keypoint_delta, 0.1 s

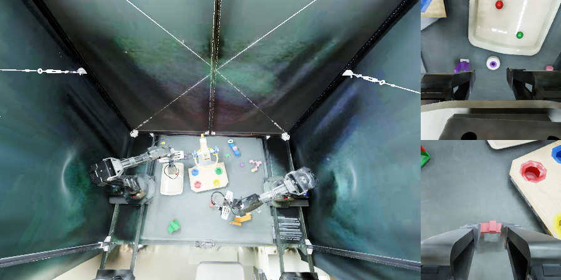R 54 1123 128, -66 72 19, 29 1 96, 21. L -214 1122 409, 0 99 14, -98 2 -19, 40. Camera 1240, 2 90 44, 100 -2 0

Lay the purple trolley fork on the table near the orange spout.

R500500500499500496501500505 L515506526497501484507502483
